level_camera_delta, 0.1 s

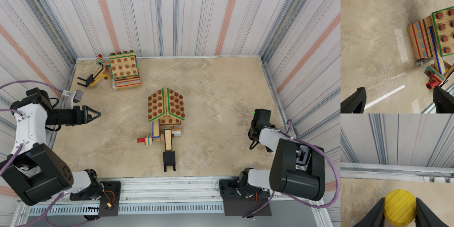R 485 786 301, 85 52 2, 5 -4 -100, 29. L -314 662 366, 63 67 39, 77 -61 -20, 69. Camera 845, -1 87 49, 100 1 0

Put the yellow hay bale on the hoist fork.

R487479507501498506471 L500500500500500500501
